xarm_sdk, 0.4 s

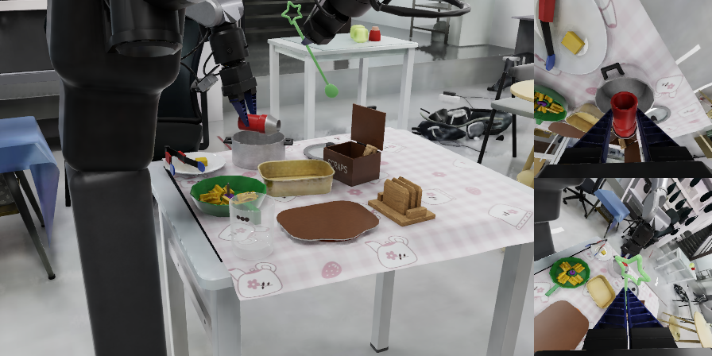R 338 -35 346, -15 83 -53, 65 49 58, 4. L 329 259 106, 16 -16 -97, 71 70 0, 42. Camera -142 -1011 495, 35 86 -37, 93 -38 -1
right.set_servo_cartesian([338.4, -34.6, 345.7, 132.7, -38.0, 160.5])
right.set_gripper_position(34)
left.set_servo_cartesian([329.1, 258.7, 106.4, 179.9, 13.1, 134.6])
left.set_gripper_position(346)

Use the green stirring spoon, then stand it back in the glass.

right.set_servo_cartesian([338.4, -34.7, 345.5, 132.7, -38.1, 160.5])
right.set_gripper_position(0)
left.set_servo_cartesian([327.5, 261.4, 79.2, 179.8, 13.0, 134.9])
left.set_gripper_position(0)
